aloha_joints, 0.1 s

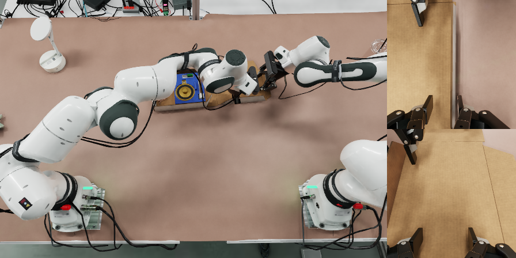R joints -52 66 59 -122 -45 152 -64, 532 -304 9, -3 56 -83, 100 8 2, 70. L joints -45 72 -28 -48 32 126 16, 441 -179 32, 6 -14 -99, -99 -9 -5, 40. Camera -91 14 1037, 34 1 -94, 0 -100 -1
[-0.794, 1.256, -0.494, -0.844, 0.552, 2.197, 0.281, 0.45, -0.909, 1.151, 1.036, -2.129, -0.790, 2.651, -1.110, 0.78]

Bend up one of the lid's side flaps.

[-0.767, 1.247, -0.531, -0.880, 0.520, 2.209, 0.303, 0.44, -0.899, 1.159, 1.020, -2.124, -0.796, 2.652, -1.114, 0.78]
